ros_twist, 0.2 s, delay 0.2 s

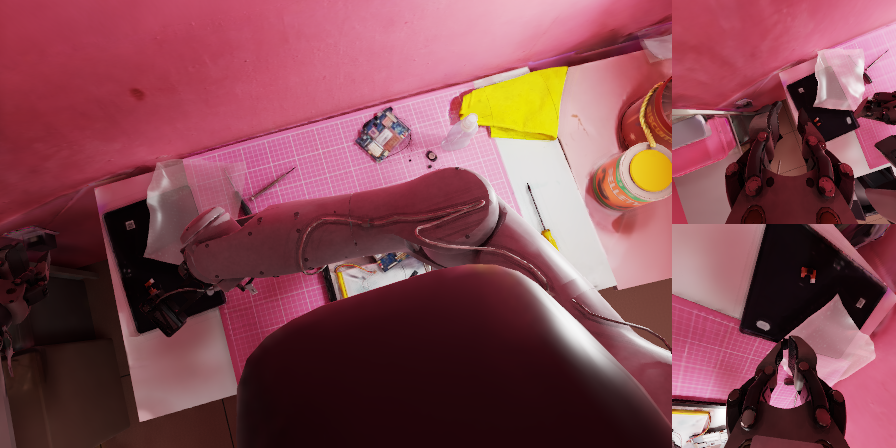R 322 230 62, 4 37 -93, 87 45 22, 6. L 384 424 218, 66 -24 -71, -34 -94 0, 21. Camera 189 13 1015, 15 -4 -99, -27 -96 0

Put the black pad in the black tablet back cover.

right_twist: {linear: {x: -0.021, y: 0.102, z: -0.051}, angular: {x: 0.15, y: -0.07, z: 0.00}}
right_gripper: {position: 0.003}
left_twist: {linear: {x: 0.000, y: 0.000, z: 0.000}, angular: {x: 0.00, y: 0.00, z: 0.00}}
left_gripper: {position: 0.021}
